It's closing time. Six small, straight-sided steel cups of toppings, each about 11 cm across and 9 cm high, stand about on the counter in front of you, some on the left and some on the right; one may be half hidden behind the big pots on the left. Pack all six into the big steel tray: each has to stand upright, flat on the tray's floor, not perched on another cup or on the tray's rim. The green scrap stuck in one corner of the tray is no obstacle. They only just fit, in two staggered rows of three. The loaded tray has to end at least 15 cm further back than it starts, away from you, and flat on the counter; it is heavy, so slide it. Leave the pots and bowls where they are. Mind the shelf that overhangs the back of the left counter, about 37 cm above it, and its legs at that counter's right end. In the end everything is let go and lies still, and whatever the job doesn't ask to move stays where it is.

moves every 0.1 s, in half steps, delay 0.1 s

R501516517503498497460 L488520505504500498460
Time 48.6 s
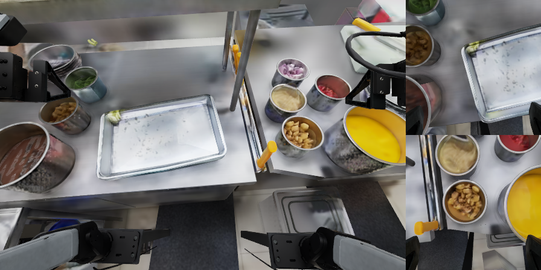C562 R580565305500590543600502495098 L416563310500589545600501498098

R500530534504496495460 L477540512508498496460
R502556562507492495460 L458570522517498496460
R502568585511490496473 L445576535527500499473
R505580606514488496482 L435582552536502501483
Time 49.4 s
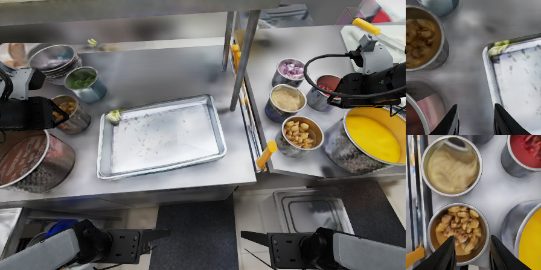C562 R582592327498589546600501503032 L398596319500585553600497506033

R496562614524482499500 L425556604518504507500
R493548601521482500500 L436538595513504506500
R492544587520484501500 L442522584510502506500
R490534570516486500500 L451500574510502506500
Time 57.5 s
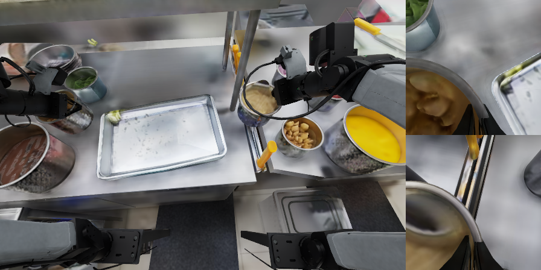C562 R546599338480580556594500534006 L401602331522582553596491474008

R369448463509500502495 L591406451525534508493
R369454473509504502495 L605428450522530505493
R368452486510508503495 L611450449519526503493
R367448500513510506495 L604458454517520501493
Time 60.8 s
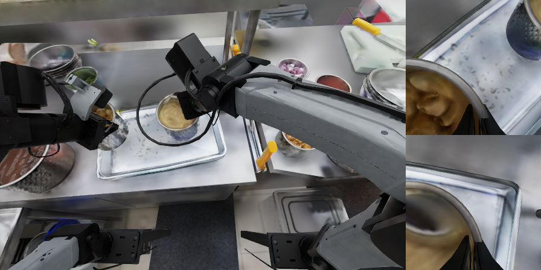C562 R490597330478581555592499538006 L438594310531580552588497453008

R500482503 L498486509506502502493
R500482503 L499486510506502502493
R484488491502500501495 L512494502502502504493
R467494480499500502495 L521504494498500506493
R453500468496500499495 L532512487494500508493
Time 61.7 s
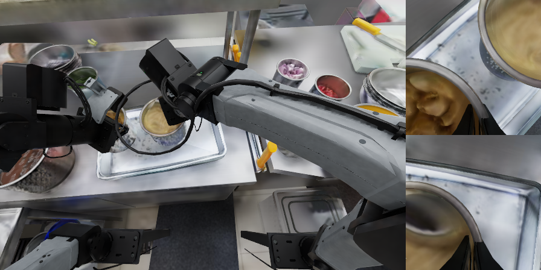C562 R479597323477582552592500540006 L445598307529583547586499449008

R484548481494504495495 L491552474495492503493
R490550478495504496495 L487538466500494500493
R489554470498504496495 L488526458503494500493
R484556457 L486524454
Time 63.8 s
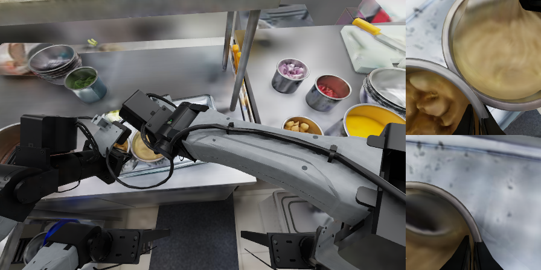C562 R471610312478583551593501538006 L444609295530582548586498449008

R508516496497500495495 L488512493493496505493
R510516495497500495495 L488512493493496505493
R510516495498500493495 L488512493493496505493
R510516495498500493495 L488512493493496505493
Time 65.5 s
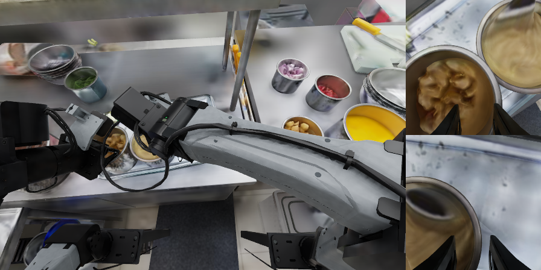C562 R475598308481583553593499536032 L431593297517581556593507463032

R637410487505528504500 L459472557508494481500
R664448489500534500500 L456492583511494478500
R680482497498540499500 L450496609521492478500
R677490501500540500500 L446490630530490480500
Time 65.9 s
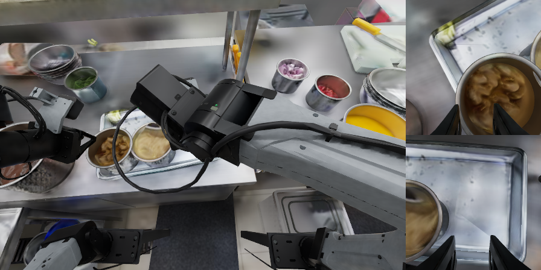C562 R498591307489582556598499521032 L416598307510583555598502479032

R669496498502538501500 L444486641537490484500
R666496499502538504500 L439484647537486487500
R663500499502536504500 L436486650537484487500
R660504499502536504500 L434486653536480488500
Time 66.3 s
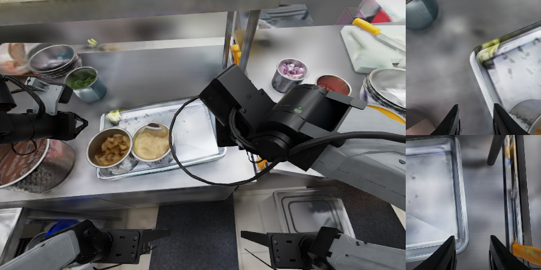C562 R526594308503582557600498499032 L402603325502579562600502493032

R653508498502534504500 L429484652533478491500
R648512499503530505500 L426484652529476493500
R642514499503528505500 L424482653526474493500
R641514501503524505500 L423484650522472492500
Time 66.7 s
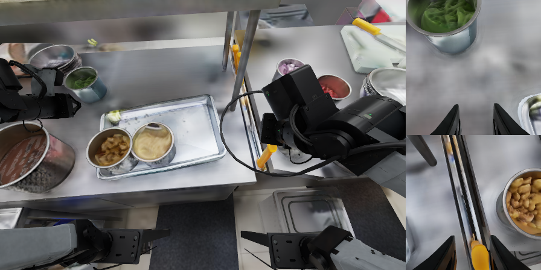C562 R553598307516583554597497476032 L386606345490575566599504511032

R626510502506520505500 L431484641518474491500
R617510504506518505500 L439488629513476490500
R594508503506512505500 L453490609510480488500
R580504507506508505500 L463498594507482488500
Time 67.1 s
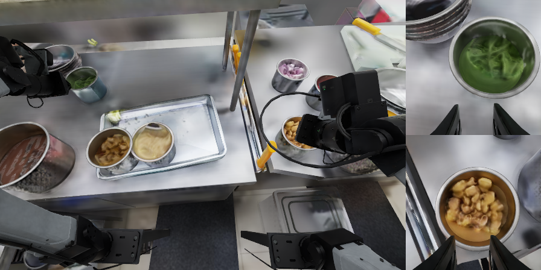C562 R573602307524584549592497460032 L373605362478571566597506526032

R557502506509502505500 L482506571503488484500
R543498508509500505500 L495514559500492484500
R520496507507496504500 L513514537500500484500
R504488508507494504500 L525512526500504484500
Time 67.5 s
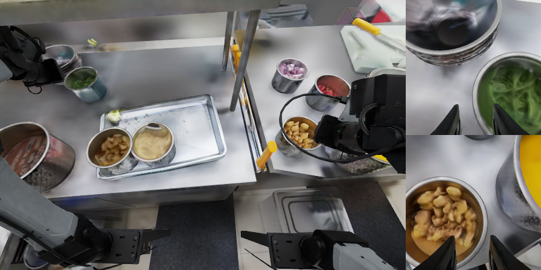C562 R583604307527584548589497455032 L365605370471571564593506536032

R496488507507494504500 L534510518502508486500
R495490506507494504500 L534506521504510485500
R496490505507496504500 L536506522506512487500
R495490503505496504500 L536506522506512487500
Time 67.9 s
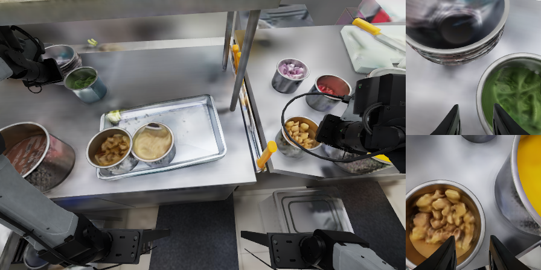C562 R582604307526583549590498457032 L365606369471572562593506537032

R496490502505496504500 L536506522506512487500
R496490502505496504500 L535506524506512487500
R496490502505496504500 L535506524506512487500
R496490502505498504500 L536506522506512487500
R496490502505498504500 L536506522506512487500
R499490502506498502500 L535506524506512487500
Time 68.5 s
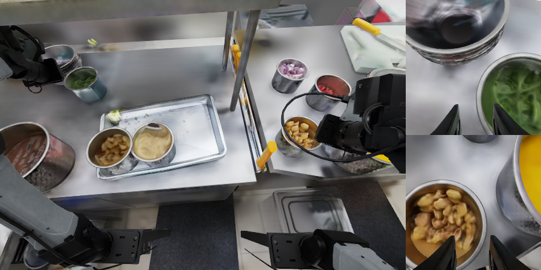C562 R582604307525583549590498457032 L365606369471572562593506537032

R499490502506498502500 L535506524506512487500
R499490502 L536506522506512487500
R499490502 L536508522506512487500
R499490502 L536506522506512487500
R499490502 L536506522506512487500
R499492502 L536506522506512487500
R499494502 L536506522506512487500
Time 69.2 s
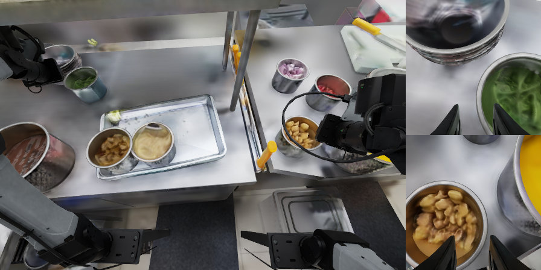C562 R582603307524583551591500458032 L365606369471572562593506537032

L535506524506512487500
L533506523505512488500
L530506520503510490500
L527502520505510491500
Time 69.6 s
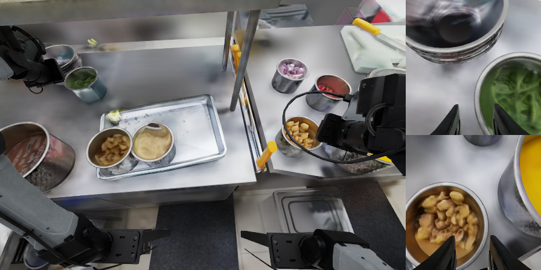C562 R582603308524582551591500458032 L365607369472573562593504537032

L526498519505510491500
L524498518505510491500
L518498513502508494500
L507500504501502498500
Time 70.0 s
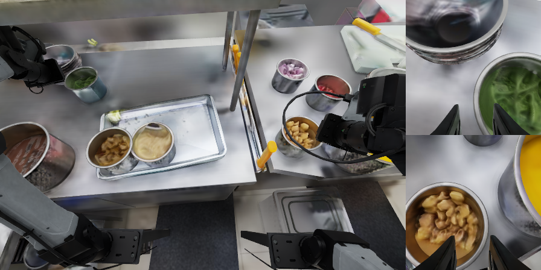C562 R582603308524582552591500458032 L365607369472573562593504537032

L503502500500500500500
L506502502
L509502505
L512502505501504496500
L513502506501506496500
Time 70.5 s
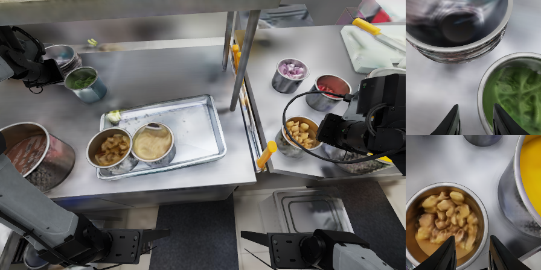C562 R582603308524582552591500458032 L364607369470573561592506538032

L513502506501506496500
L515500507501506496500
L513502506501506496500
L515502507501506496500
L515502507502506494500
L515502507502506494500
L515502507502506494500
L515502507502506494500
L515502507501506496500
L513502506501506496500
L512502505501504496500
L513500506501504496500
L512502505501504496500
L512500505503504497500
L512502505503504497500
L512502505501504496500
L512502505501504496500
L512500505503504497500
L512502505503504497500
L512502505501504496500
L512500505503504497500
L512502505503504497500
R512522507 L509508523504508493500
R524544515 L506516542506514490500
R530568520 L503540547506514490500
R528580526 L503564537504512493500
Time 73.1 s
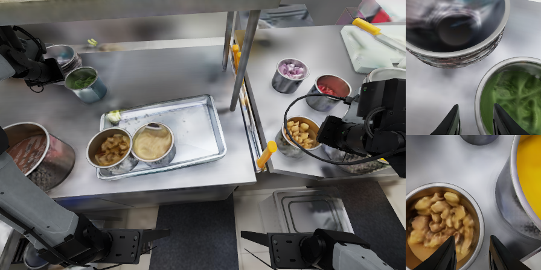C562 R586610308525583550590499456032 L364610373474573563593502536032

R516570527 L506568521502510494500
R509556526506496500500 L507560516504508498500
R502528525508496499500 L508538512504506498500
R502510520507498498500 L508522509506506500500
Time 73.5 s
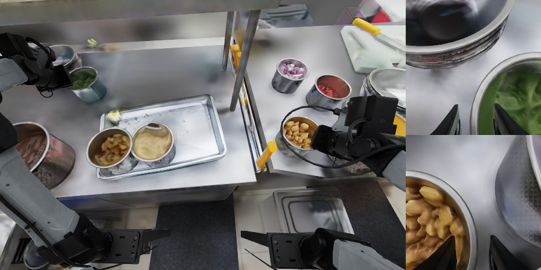C562 R587619309524584549590500457032 L364618374476574563594501535032

R501500517 L508510509506506500500
R501502508 L509508508504506498500
R500504506 L509508505501506498500
R500506503 L509508505501506498500
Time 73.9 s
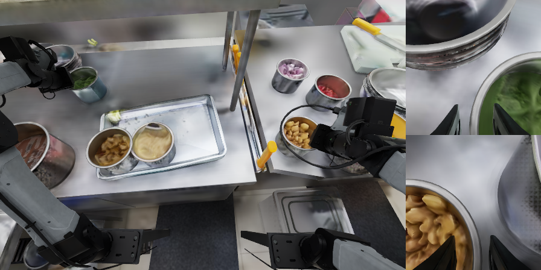C562 R588619311524582552590500457032 L364618375476573564594501535032

R499506502 L509508505501506498500
R499506502 L509508505501506498500
R499506502 L509508505501506498500
R499506502 L509508505501506498500
R499506502 L507508504
R500506503 L507510501
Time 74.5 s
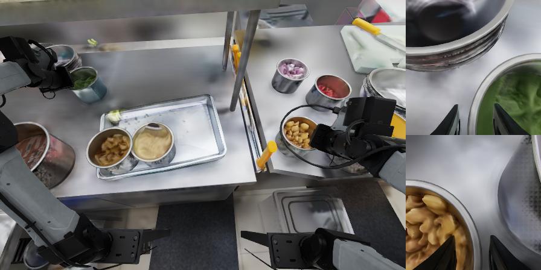C562 R588619311524582552591500457032 L364618376477572565594500534032

L506510500
L504508498
R503496503 L503506500
R503496503 L503504500
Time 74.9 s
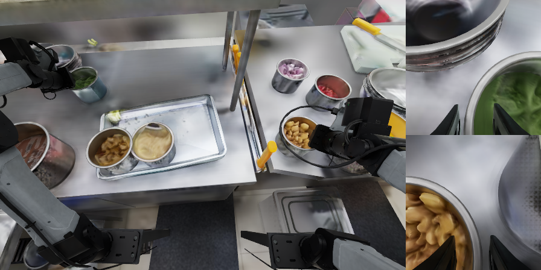C562 R588620311524583551591500457032 L365619376478572566595500533032

R500496503 L501504498
R500496503 L501504498
R500496503 L501504498
R503496503 L501506498
R502496504 L501506498
R502496501 L501504498
R500496503 L501504498
R502496501 L501504498
R502496501 L501504498
R502496501500500500468 L501504498498500499468
R500496503500500500468 L501504498498500499468
R502496501500500500488 L500506497497500500488
R501500498500500500494 L501506496497498500491
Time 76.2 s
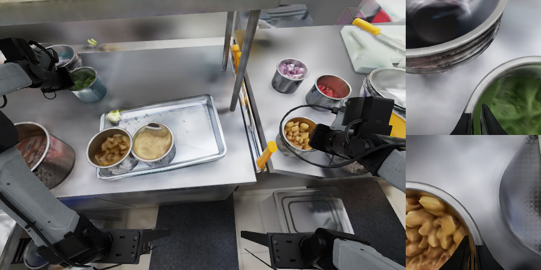C562 R587619311524582552591500458007 L365619376478572566595499532011

R501500498498500499494 L500506497497498500491
R500500500498500499494 L500506497497498500491
L501506496
L500506497
L501506496
L500506497
R501464508504500498494 L495464503503498503491
R499428520510500495494 L491424511512498505491
R473406535512498495494 L490404494513502506491
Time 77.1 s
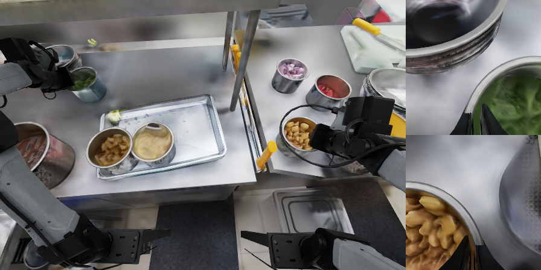C562 R587617312525583551591499458007 L365619376478572566595499532011

R443392552518494494494 L488382480518504507491
R403402557515490497494 L491378443519510508491
R382420550510490501494 L495376412520514507491
R370440542506492502494 L508378394520518507491
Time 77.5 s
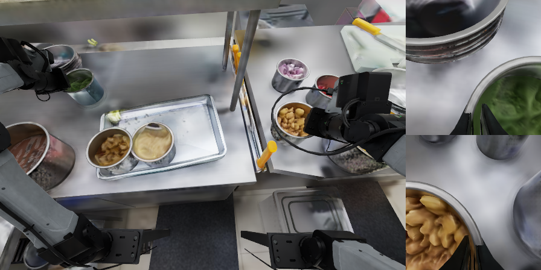C562 R571603321521579558595498469007 L364614364481573566596498529011

R368452533503494503494 L514382397520520507491
R369458525503494503494 L533384402520524507491
R370456524505494504494 L547386407518524507491
R370460521506492505494 L573390420516524506491
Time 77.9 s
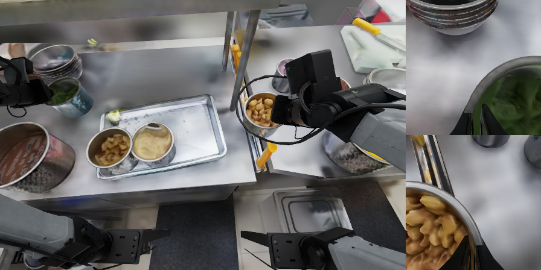C562 R547599325514580558598497480007 L367604346486571569598498522011

R367464518506490505494 L591396430515522504491
R364470516506488505494 L615414448513518503491
R361474513507488504494 L628430456512514502491
R366476513507488504494 L637448474510512501491
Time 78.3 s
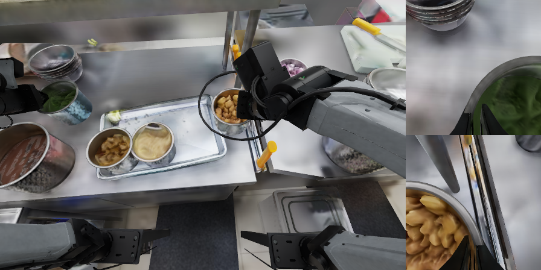C562 R523598327507580559600497492007 L384596337492569572599499512011

R372478512507488504494 L626458481508506499491
R390480512506490505494 L599468484507498501491
R404482511505492504494 L581474485507494501491
R427484506503494505494 L561476486506492500491
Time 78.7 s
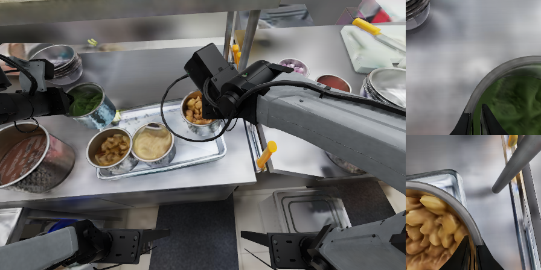C562 R506598328501580560600498501007 L400597334496570571600500506011

R442486504502496504494 L546476489507490501491
R467484501 L524468494510490501491
R483482501503502505494 L508464496510490501491
R492480501503504505494 L499458502513492500491
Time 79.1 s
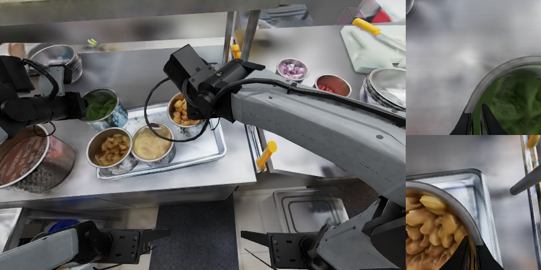C562 R499599329500581559600497505007 L406599333495572569600500507011

R493480502505504507494 L500456503513494500491
R492480504505504507494 L500456503513494500491
R492478504505504507494 L500456503513496500491
R490478502505504507494 L502456504513496500491
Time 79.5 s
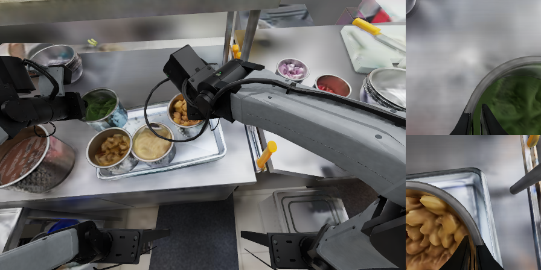C562 R500599328500581558600497504007 L406599332494572569600500509011

R492478504505504507494 L502456504514496502491
R490478505506504505494 L502456504514496502491
R490478505506504505494 L502456504514496502491
R490478505506504505494 L502456504513496500491
R490478505506504505494 L503456503513496500491
R490480505506502505494 L503460505513498500491
R490480505506502505494 L503464505510498501491
R490480505506502505494 L503466505510498501491
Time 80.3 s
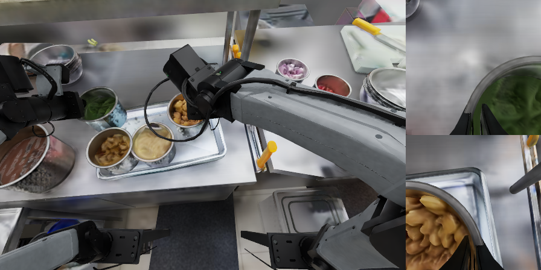C562 R500599328500581558600497504007 L406598332493571570600500509011

R490480505506504505494 L503466505510498501491
R489480504506502505494 L503466505510498501491
R492480504506502505494 L503468505510498501491
R493482505505502504494 L503466505510498501491
R493482505505504504494 L502468504510498501491
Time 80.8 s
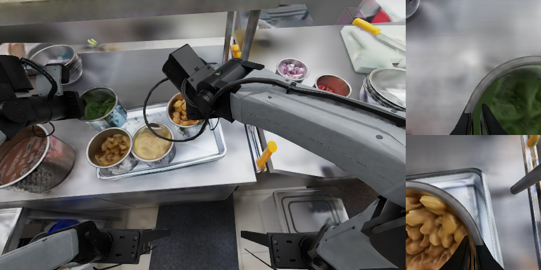C562 R499599328500581559600497504007 L406597332493571570600500510011

R493482505505504504494 L500472506508498499491
R495484503505504504494 L500474506507498501491
R496488502505502504494 L500474506507500501491
R496488502 L500476506507500501491
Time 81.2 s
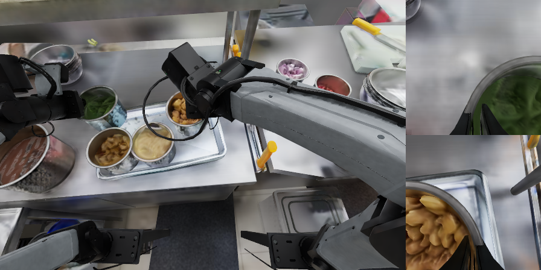C562 R499598329499581559600498504007 L406597332493571571599500510011

R496488502 L500474506507500501491
R485492506502502504494 L514478502507500501491
R472494508500502503494 L528482498504500501491
R461498512497502503494 L541486492
R456498512496502505494 L543494486500498500491
R459500508495504503494 L540502484
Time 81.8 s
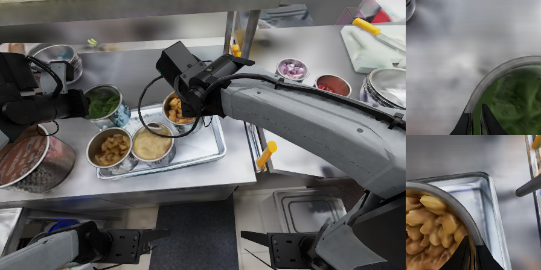C562 R494599331499581558600498504007 L412596332494570571600500508011

R464502506493504502494 L537504484496494499491
R462506505492502504494 L535506483496494499491
R463508503492502504494 L535506483496492499491
R469516500492502504494 L535508480496492499491
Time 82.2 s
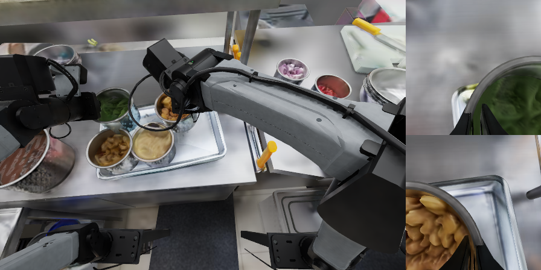C562 R488601334500583556600498503007 L420597331495572570600501507011

R474522497495502503494 L536512478494492498491
R478528495495502503494 L532518477494494498491
R480530496 L529522478494494498491
R472528502 L515532482496494499491
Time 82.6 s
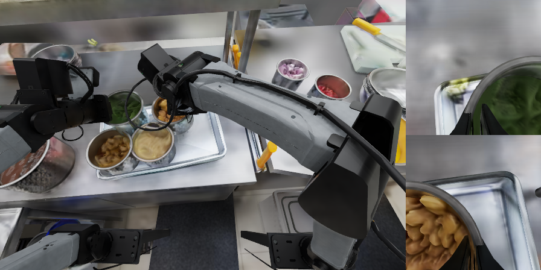C562 R487605333501584553600497503007 L426600329495573568600500507011

R464524506500500506494 L503538487497494500491
R455518509502500507494 L486540491497494500491
R448508511504500508494 L475540495
R449502514504502508494 L467540499
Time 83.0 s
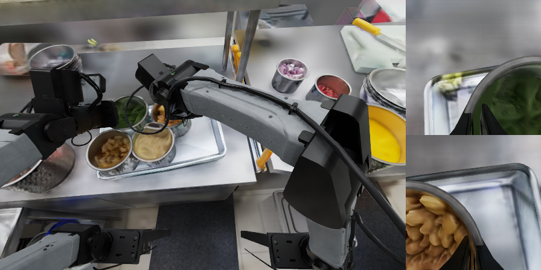C562 R481610335501585553600497504007 L426604328495572569600498509011

R453510513502502507494 L459542502495498503491
R465518507 L465548502495500503491
R477524502 L475548502495504503491
R487524500 L487536500496504502491
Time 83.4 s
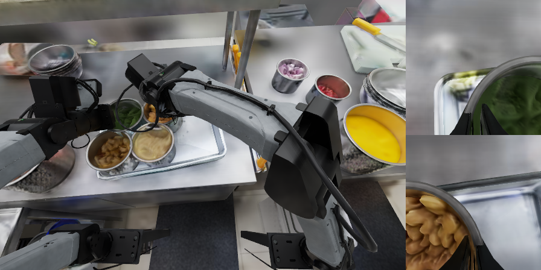C562 R476611336499584554600499503007 L421609329492573568599499512011

R490522499 L494522498496504502491
R490522499 L497512497
R492522501 L497510497
R492522501 L497510497
